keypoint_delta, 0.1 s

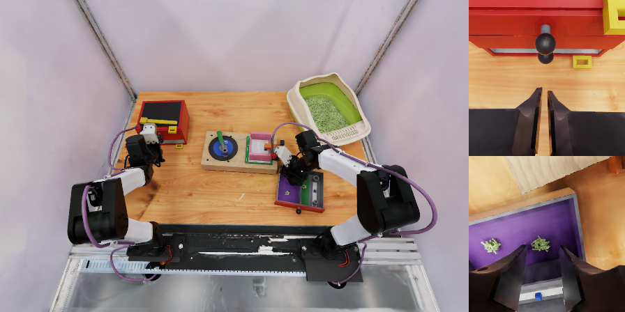R 225 830 377, -34 93 17, 44 0 90, 38. L -329 787 489, -2 52 86, 100 0 2, 7. Camera 854, -1 86 50, 100 2 0

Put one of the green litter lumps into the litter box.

R501504498499498501494499493 L500498502496498501505498502
